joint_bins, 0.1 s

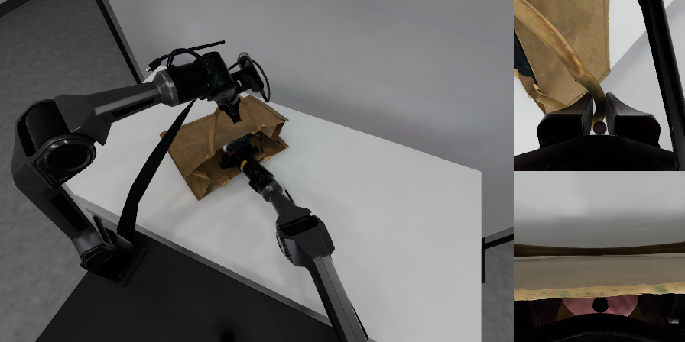R joints 41 171 -130 -36 -17 33, 461 233 33, 52 77 -37, -83 56 2, 61. L joints -28 105 -89 36 60 1, 442 205 298, 56 26 -78, 47 67 57, 13. Camera 12 -77 779, 46 21 -86, 42 -91 0

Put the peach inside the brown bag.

128 130 126 126 128 130 138 128 128 128 128 128 128 15
